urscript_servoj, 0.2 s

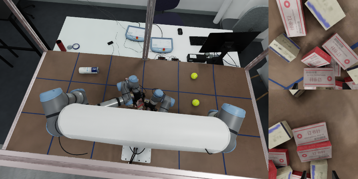R joints 28 -58 94 -77 123 110, 341 -87 42, -23 17 -96, -60 -80 0, 55. L joints -35 -139 -72 -107 -143 -114, 399 5 64, -43 -27 -86, 67 -73 -10, 87. Camera -162 29 1573, 43 3 -90, 9 -100 1
servoj([0.4853, -1.0136, 1.6350, -1.3509, 2.1511, 1.9258]) # right
rq_move(96) # right
servoj([-0.6027, -2.4307, -1.2525, -1.8686, -2.5015, -1.9844]) # left
rq_move(3) # left

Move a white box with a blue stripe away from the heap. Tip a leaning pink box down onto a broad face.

servoj([0.4696, -1.0098, 1.5977, -1.3106, 2.1396, 1.9392]) # right
servoj([-0.5827, -2.4347, -1.2222, -1.9097, -2.4872, -2.0046]) # left
rq_move(1) # left
